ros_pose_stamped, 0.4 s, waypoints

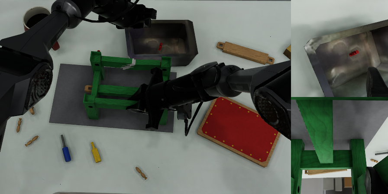R 335 60 89, 5 70 -71, -100 6 0, 14. L 532 43 142, 29 -49 -82, -24 -87 43, 22. Camera -23 23 955, 40 1 -92, 2 -100 0
right_pose: {position: {x: 0.3348, y: 0.0599, z: 0.0894}, orientation: {x: -0.633, y: 0.674, z: 0.261, w: 0.278}}
right_gripper: {position: 0.0139}
left_pose: {position: {x: 0.5322, y: 0.0431, z: 0.1418}, orientation: {x: 0.951, y: -0.080, z: 0.174, w: 0.242}}
left_gripper: {position: 0.0223}

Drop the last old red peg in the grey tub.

right_pose: {position: {x: 0.3349, y: 0.0600, z: 0.0893}, orientation: {x: -0.634, y: 0.673, z: 0.260, w: 0.278}}
right_gripper: {position: 0.0000}
left_pose: {position: {x: 0.4961, y: 0.1535, z: 0.1331}, orientation: {x: 0.983, y: -0.032, z: 0.036, w: 0.178}}
left_gripper: {position: 0.0235}
